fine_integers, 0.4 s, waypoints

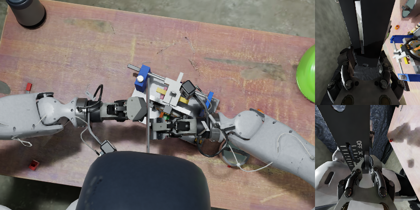R 281 10 252, -15 99 2, -1 2 -100, 11. L 317 39 282, 16 -99 2, -1 -2 -100, 70. Camera 181 -15 1303, 15 2 -99, 15 -99 0
28050,981,25218,-15470,-1075,1249,1063,31729,3900,28247,-1835,21206,-21628,7001

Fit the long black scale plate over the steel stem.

28054,1018,25178,-15461,-1096,1240,0,31635,3821,28326,-1766,21247,-21659,8501
